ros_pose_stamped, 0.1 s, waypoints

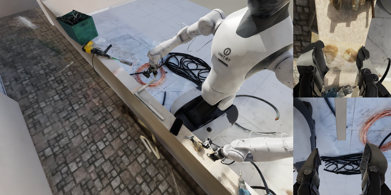R 246 -483 110, -1 1 -100, 23 -97 -1, 69. L 262 368 107, 9 -15 -98, -96 -29 -4, 49. Camera 742 273 1092, -26 -47 -84, -87 49 0
right_pose: {position: {x: 0.2465, y: -0.4829, z: 0.1102}, orientation: {x: -0.993, y: -0.116, z: 0.003, w: 0.003}}
right_gripper: {position: 0.0694}
left_pose: {position: {x: 0.2621, y: 0.3683, z: 0.1072}, orientation: {x: 0.798, y: -0.596, z: 0.082, w: 0.034}}
left_gripper: {position: 0.0493}

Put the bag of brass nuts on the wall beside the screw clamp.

right_pose: {position: {x: 0.2465, y: -0.4834, z: 0.1101}, orientation: {x: -0.993, y: -0.122, z: 0.007, w: 0.006}}
right_gripper: {position: 0.0703}
left_pose: {position: {x: 0.2554, y: 0.3969, z: 0.0663}, orientation: {x: 0.798, y: -0.596, z: 0.082, w: 0.037}}
left_gripper: {position: 0.0095}
